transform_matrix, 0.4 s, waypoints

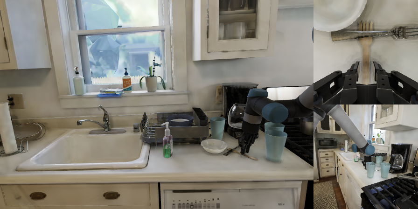R 603 -123 31, 15 1 -99, 9 -100 0, 26. Camera 50 672 464, 85 -48 -21, -50 -87 -4
matrix: 0.984 0.095 0.152 0.603 0.094 -0.996 0.014 -0.123 0.152 0.001 -0.988 0.031; gripper: 0.026

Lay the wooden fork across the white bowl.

matrix: 0.984 0.094 0.151 0.603 0.093 -0.996 0.016 -0.123 0.152 -0.001 -0.988 0.021
